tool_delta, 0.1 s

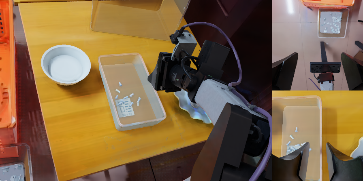R 245 613 461, -33 62 71, 93 12 34, 34. L -340 394 178, -14 88 45, 95 0 31, 87. Camera 704, 24 81 53, 96 -29 0

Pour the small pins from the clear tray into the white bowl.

R504501505502504500499
